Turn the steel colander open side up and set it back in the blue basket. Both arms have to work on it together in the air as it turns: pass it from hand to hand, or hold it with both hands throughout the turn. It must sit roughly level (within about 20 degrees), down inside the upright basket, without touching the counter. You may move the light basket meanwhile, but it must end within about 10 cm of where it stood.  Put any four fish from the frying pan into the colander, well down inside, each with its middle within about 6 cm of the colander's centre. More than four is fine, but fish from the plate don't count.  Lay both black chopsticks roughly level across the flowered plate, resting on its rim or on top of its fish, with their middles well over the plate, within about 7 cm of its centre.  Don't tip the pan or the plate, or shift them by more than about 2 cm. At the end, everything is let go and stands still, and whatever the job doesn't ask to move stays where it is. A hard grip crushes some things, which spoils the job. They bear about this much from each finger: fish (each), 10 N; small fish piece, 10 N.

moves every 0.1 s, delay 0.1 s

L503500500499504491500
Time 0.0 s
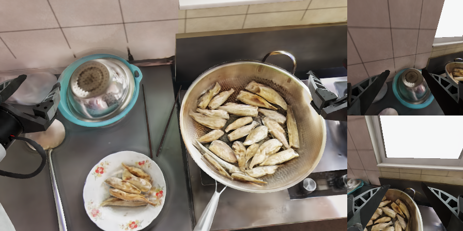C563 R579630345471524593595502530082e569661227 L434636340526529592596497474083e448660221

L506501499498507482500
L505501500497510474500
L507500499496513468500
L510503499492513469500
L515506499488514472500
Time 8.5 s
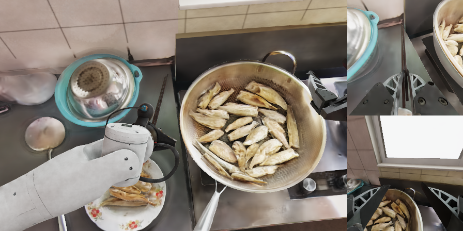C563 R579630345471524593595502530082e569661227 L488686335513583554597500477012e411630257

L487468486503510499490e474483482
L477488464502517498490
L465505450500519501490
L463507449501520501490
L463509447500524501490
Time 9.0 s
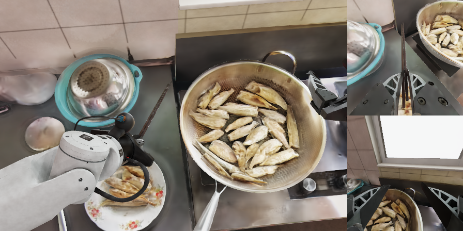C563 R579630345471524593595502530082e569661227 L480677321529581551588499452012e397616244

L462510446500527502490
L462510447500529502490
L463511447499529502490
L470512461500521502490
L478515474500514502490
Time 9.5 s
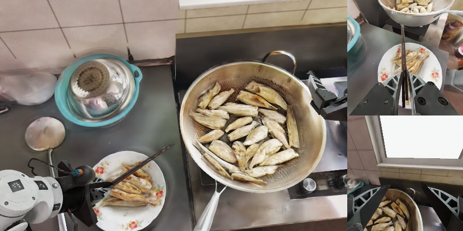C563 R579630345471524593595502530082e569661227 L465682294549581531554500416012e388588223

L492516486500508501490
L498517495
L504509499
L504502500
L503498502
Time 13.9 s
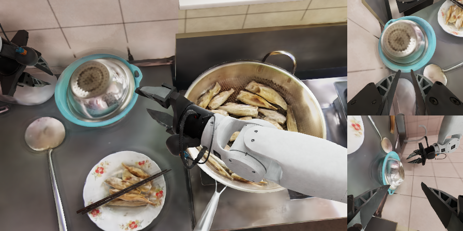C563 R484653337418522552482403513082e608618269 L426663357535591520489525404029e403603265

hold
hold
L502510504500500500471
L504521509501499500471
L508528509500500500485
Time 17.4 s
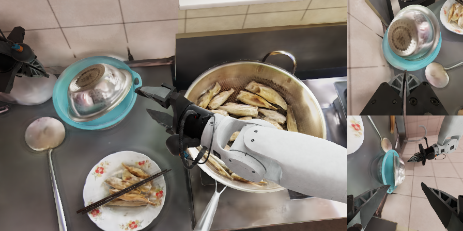C563 R484652337418522552482403513082e608618269 L424662359536591521490526404000e404601267

hold
R490508503501502499460
R481517505502504499460
R475523503501504499462
R475525504501505498481
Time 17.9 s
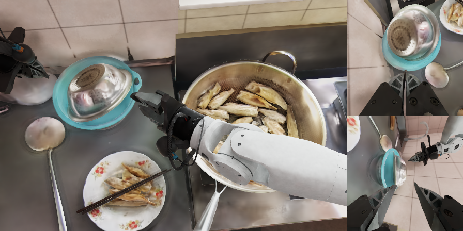C563 R479656338420522556482402512043e603622272 L424663359535591521489526404000e404601267

R476522506502505498492
R477520507501503499500
R483515509
R488511510501501499500
R490508510
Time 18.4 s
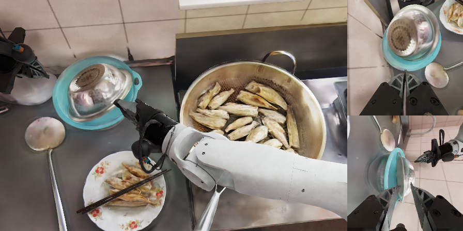C563 R467666342423522560481403511030e591629276 L424663359535591521489526404000e404601267

R489507509e486509502
R494504506e492507499
R499502502
hold
hold
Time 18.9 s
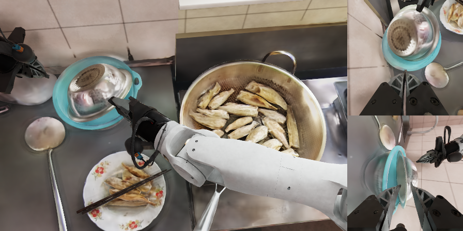C563 R464668344424522561480403511030e586632277 L424663359535591521489526404000e403601266

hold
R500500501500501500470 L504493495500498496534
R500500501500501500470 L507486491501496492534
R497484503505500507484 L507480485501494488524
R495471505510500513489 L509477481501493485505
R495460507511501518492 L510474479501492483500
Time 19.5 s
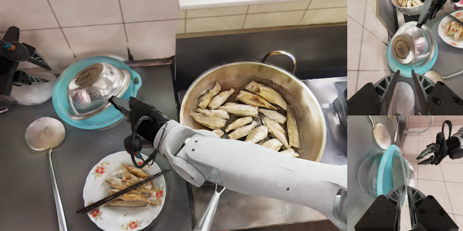C563 R463663345423513562487401505007e586633276 L429655355547585525499529404034e399601260

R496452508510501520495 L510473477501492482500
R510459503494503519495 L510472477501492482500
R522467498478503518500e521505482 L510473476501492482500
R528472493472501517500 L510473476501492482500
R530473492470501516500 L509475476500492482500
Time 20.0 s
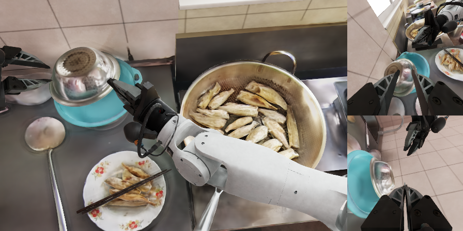C563 R468645346425498566520404519000e589636271 L437638345569562537524529407034e391598243

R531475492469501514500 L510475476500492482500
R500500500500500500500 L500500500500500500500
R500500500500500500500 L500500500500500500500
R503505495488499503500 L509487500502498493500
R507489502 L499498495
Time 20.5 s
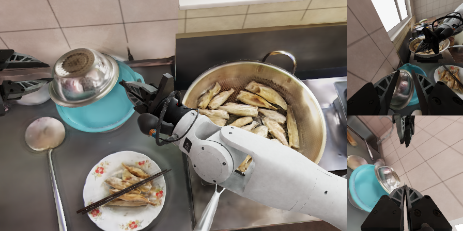C563 R474642344424509565530417547000e596636266 L441630341576548544535526410034e389594234

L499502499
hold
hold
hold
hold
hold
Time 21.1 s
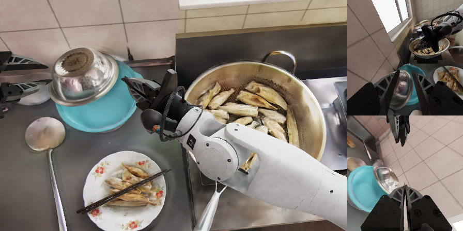C563 R475641344424509565531418548000e597635266 L440630340576548544536526410034e388594232

hold
hold
hold
hold
hold
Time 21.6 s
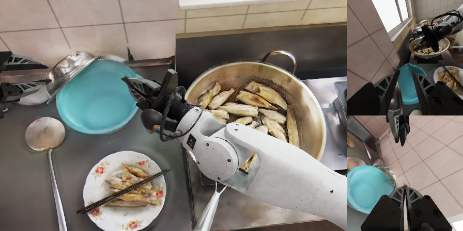C563 R475641344424509565531418548000e597635266 L440630340576548544536526410034e388594232

hold
hold
hold
hold
R490508504503497493532
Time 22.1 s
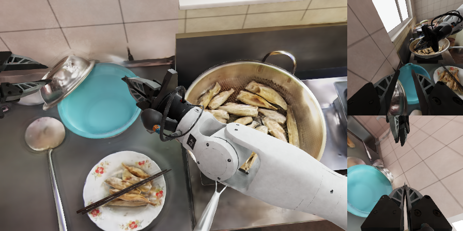C563 R475641344424509565531418547000e596635267 L440630340576548544536526410034e388594232

R480517508506494487532
R472521511509492483521
R470524513509492480500
R469525513509492480500
R469524514509491481500
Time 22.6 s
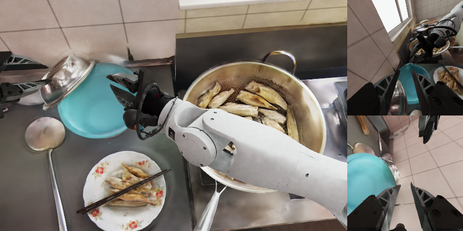C563 R464651348422522558503407538030e588631276 L440630340576548544536526410034e388594232

R469526513509491480500
R470525514509492480500
R475520511507493483500
R481516510506494487500
R490508506504497493500e485499504
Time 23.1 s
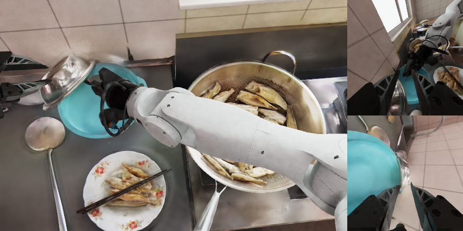C563 R449662354423538551468408522030e573625287 L440630340576548544536526410034e388594232

R497503502501499497500e495503500
hold
hold
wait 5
R494504504502500503500
R489508508504500506500
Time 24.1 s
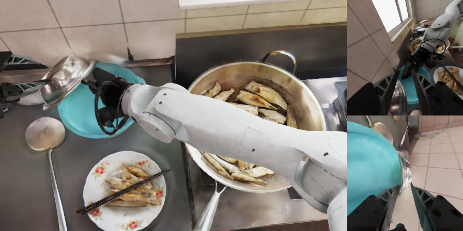C563 R447664355423539551465408518030e568625287 L440630340576548544536526410034e388594232

R488512509503500506500
R488513510503500506500
R488511510503500506500
R490512509503500505500
R495507505502500503500
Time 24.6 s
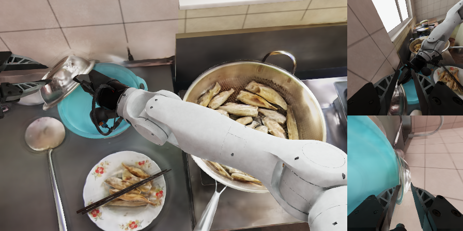C563 R440668360419527552476404512030e561630286 L440630340576548544536526410034e388594232

R500504501
hold
hold
hold
R498500501500500500469
R497501502500500500469
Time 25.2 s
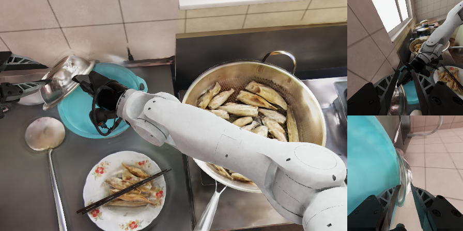C563 R439669360419525553477403511023e558631285 L440630340576548544536526410034e388594232

R497500502500500500484
R500501502500500500492
R501501501500500500492
R501501501500501500492
hold
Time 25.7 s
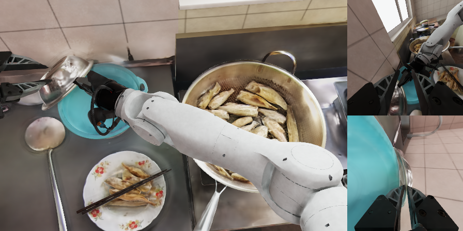C563 R438669360418524552478403511008e557631285 L440630340576548544536526410034e388594232

hold
hold
hold
R502486497502500502492 L502497495500499498500
R504473493504500505492 L504494490500498496500
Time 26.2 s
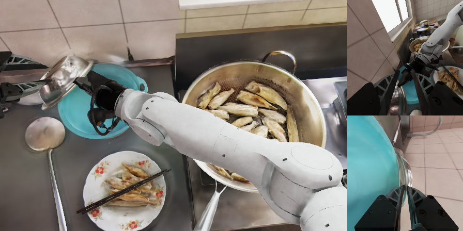C563 R439669360419524553478403511007e558631285 L441629340576547544536526410034e388593231

R504463490505499508493 L505492484499497494500
R502458489506499509494 L506491481499497493500
R503458489506499509494 L506490478499496493500
R503458488505499509494 L507489476499496492500
R510461487501501510494 L506491479499497493500
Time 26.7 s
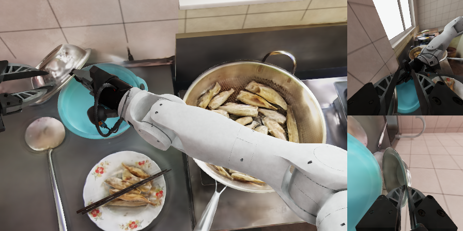C563 R441652356417509554491400503006e567631284 L445623332579537549544521413034e388586222

R515462485497501511494e522508489 L504493482499497495500
R525472484487502512494 L503494487500497496500
R534479484479503513494 L502496490500498497500
R538482484477504513494 L501499495
R537482484477504513494
